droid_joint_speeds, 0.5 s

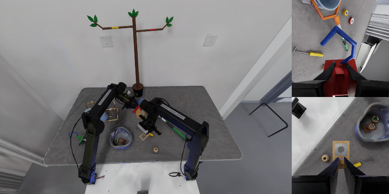R joints 44 100 98 -85 -20 -84, 201 -41 199, -25 27 -93, 78 62 -3, 8. L joints -20 130 133 -79 49 -32, 402 13 208, -14 -75 -64, 17 -66 73, 16. Camera -125 -22 880, 68 -3 -73, -4 -100 1

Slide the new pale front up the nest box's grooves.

[-0.10, -0.14, -0.05, 0.07, -0.11, 0.65, 1.00, 0.00, 0.00, 0.00, 0.00, 0.00, 0.00, 1.00]
